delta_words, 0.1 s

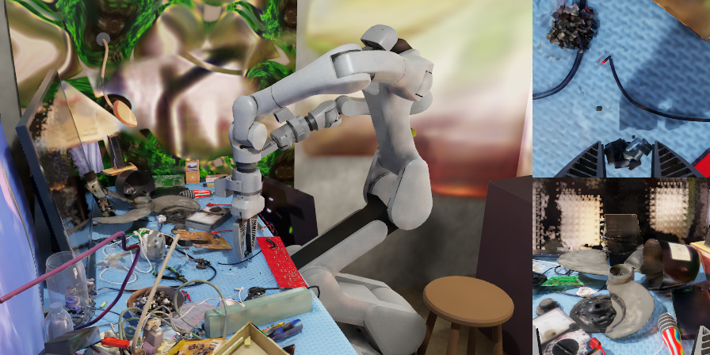R -71 638 1981, -88 36 -31, -32 2 95, 119. L -59 761 1494, -2 100 0, 53 2 85, 37. Camera 817, 0 34 94, 100 0 0

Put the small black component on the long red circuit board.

L right 33 up 1 away 8 ccw 2 tipleft 1 close 37
